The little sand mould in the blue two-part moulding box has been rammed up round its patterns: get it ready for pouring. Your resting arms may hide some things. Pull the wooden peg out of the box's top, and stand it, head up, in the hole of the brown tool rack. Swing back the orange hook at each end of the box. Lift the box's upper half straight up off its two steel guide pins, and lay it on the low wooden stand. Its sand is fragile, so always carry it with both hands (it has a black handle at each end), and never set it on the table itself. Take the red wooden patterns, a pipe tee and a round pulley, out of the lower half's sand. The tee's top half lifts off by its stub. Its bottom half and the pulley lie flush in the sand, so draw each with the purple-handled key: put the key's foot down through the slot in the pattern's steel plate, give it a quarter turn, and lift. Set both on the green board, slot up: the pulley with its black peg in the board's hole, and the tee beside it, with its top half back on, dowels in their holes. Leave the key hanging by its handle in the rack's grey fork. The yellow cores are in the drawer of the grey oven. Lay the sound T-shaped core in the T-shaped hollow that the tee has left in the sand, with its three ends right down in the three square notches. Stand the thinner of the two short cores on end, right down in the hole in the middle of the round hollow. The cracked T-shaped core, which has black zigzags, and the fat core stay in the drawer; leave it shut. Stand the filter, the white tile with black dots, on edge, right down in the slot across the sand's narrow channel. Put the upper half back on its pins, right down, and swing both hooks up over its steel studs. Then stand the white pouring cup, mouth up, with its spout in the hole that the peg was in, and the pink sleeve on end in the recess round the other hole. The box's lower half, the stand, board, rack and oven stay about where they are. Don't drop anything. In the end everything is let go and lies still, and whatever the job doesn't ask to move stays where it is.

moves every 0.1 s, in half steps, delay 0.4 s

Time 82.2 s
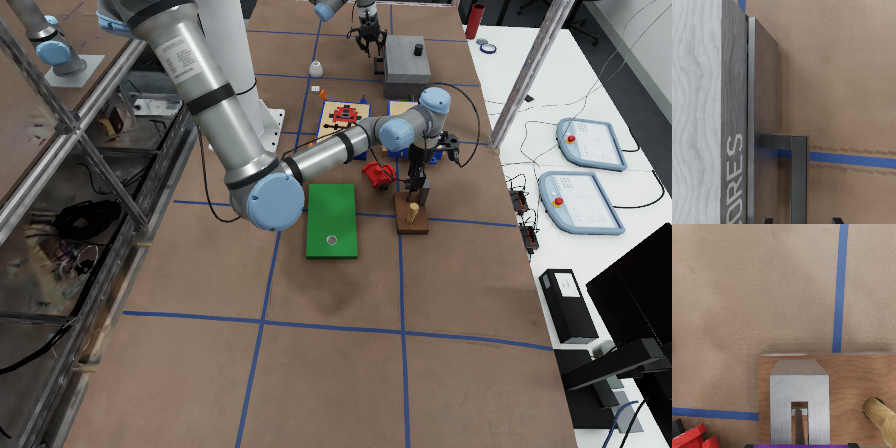C555 R564718444500600500500500400065 L545722640524597499403524503042

hold
R500488500
R500478500
R490478501
R484478499
R478482499
R478488498
R476490500
R476494500
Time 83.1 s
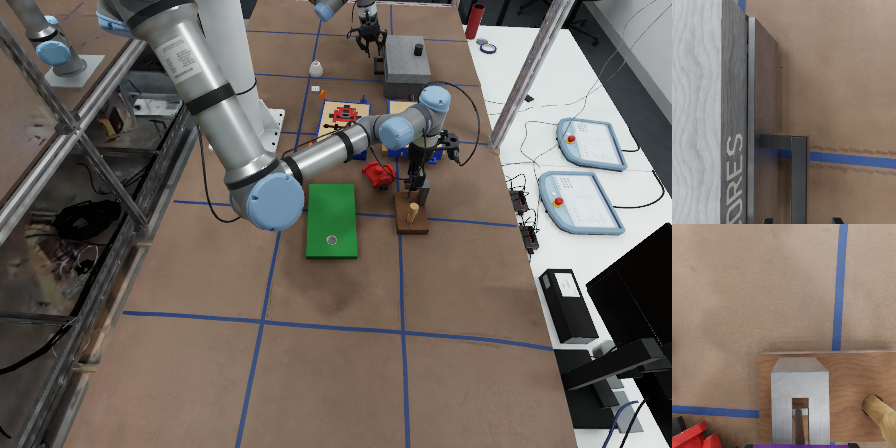C555 R563717444499600500500500400065 L545722640524597499403524503042

R476496500
R478496499
R480498499
R480498501
